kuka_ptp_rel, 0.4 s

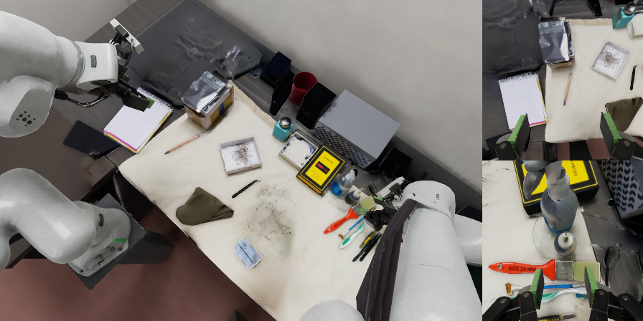R joints 2 28 -9 -113 49 132 -120, 616 -280 91, 10 49 -86, 98 -20 0, 54. L joints 4 -62 6 -161 2 124 11, 344 353 384, 44 -1 -90, -3 -100 -1, 87. Camera 224 -91 987, 24 22 -94, 67 -74 0

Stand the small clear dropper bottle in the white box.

R: PTP_REL {A1 0.46, A2 2.34, A3 2.09, A4 0.86, A5 1.09, A6 2.54, A7 0.39}
R: GRIP(53.9)
